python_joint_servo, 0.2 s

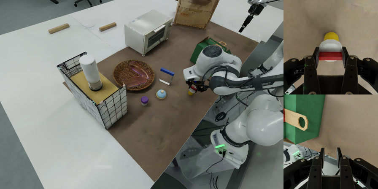R joints 13 -39 -13 -148 24 109 -6, 338 -259 222, -2 50 -86, 5 -86 -50, 26. L joints 5 -31 -9 -163 -27 128 -75, 328 321 56, -1 -26 -96, 100 3 -2, 44. Camera 241 956 716, 35 -45 -82, -73 -68 6
right.servo_j([0.233, -0.676, -0.234, -2.580, 0.412, 1.895, -0.113])
right.gripper.move(0.026)
left.servo_j([0.091, -0.550, -0.161, -2.849, -0.464, 2.241, -1.316])
left.gripper.move(0.044)

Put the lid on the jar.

left.servo_j([0.085, -0.550, -0.166, -2.871, -0.480, 2.283, -1.311])
left.gripper.move(0.004)
